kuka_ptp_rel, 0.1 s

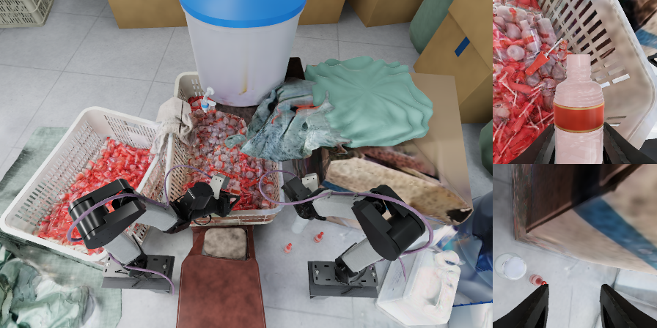R joints 38 90 31 -21 42 25, 252 -270 381, 51 -44 -74, 1 -86 52, 36. L joints -50 92 20 41 4 -31, 231 36 420, 51 -70 -51, -51 -72 48, 29. Camera -164 -1 1324, 50 0 -86, 3 -100 2

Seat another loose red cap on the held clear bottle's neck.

R: PTP_REL {A1 1.06, A2 -0.50, A3 1.56, A4 -2.21, A5 -0.11, A6 -0.42}
R: GRIP(35.1)
L: PTP_REL {A1 -0.57, A2 -0.10, A3 -0.30, A4 0.40, A5 1.14, A6 0.91}
L: GRIP(0.0)
